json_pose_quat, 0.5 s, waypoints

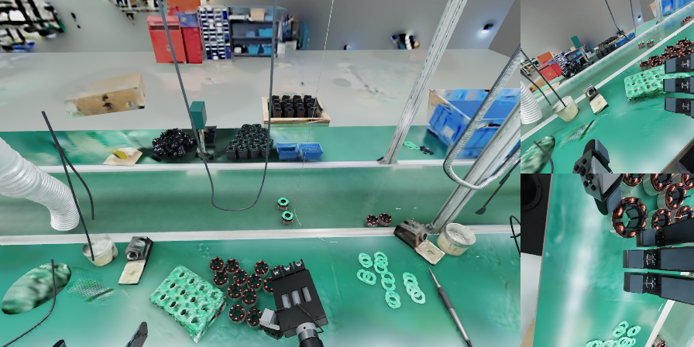R 306 -74 77, -11 -21 -97, -88 48 0, 32, tips -110 -63 133, -115 -118 131, -76 -119 128, -52 -136 121. L 218 409 141, 89 29 -35, 30 -95 -3, 114, tips -111 41 144, -161 174 130, -136 197 130, -109 215 122. Base. Camera 41 2 816, 75 0 -66, 0 -100 0
{"right": {"position": [0.306, -0.074, 0.077], "rotation": [0.103, 0.508, -0.853, 0.063], "gripper": 0.032, "thumb": [-0.110, -0.063, 0.133], "index": [-0.115, -0.118, 0.131], "middle": [-0.076, -0.119, 0.128], "ring": [-0.052, -0.136, 0.121]}, "left": {"position": [0.218, 0.409, 0.141], "rotation": [0.099, -0.814, -0.118, -0.559], "gripper": 0.114, "thumb": [-0.111, 0.041, 0.144], "index": [-0.161, 0.174, 0.130], "middle": [-0.136, 0.197, 0.130], "ring": [-0.109, 0.215, 0.122]}, "base": [0.000, 0.000, 0.000]}

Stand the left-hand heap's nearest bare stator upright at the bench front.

{"right": {"position": [0.308, -0.073, 0.098], "rotation": [0.100, 0.508, -0.853, 0.061], "gripper": 0.030, "index": [-0.115, -0.119, 0.131], "middle": [-0.075, -0.118, 0.128], "ring": [-0.052, -0.135, 0.121]}, "left": {"position": [0.219, 0.409, 0.141], "thumb": [-0.112, 0.041, 0.144], "middle": [-0.135, 0.196, 0.130]}}
